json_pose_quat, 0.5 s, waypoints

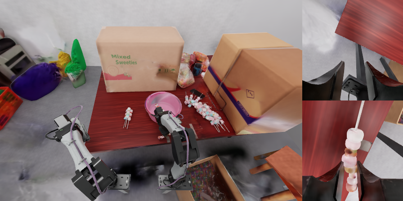R 291 -147 58, 12 -39 -91, -89 -45 7, 22. L 184 368 164, 35 23 -91, 56 -83 1, 38. Camera -104 -23 889, 65 -1 -76, 1 -100 2
{"right": {"position": [0.291, -0.147, 0.058], "rotation": [0.140, 0.836, -0.506, 0.158], "gripper": 0.022}, "left": {"position": [0.184, 0.368, 0.164], "rotation": [0.060, -0.933, -0.289, -0.205], "gripper": 0.038}}

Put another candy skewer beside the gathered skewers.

{"right": {"position": [0.296, -0.142, 0.075], "rotation": [0.118, 0.829, -0.518, 0.172], "gripper": 0.018}, "left": {"position": [0.184, 0.369, 0.163], "rotation": [0.062, -0.934, -0.288, -0.204]}}
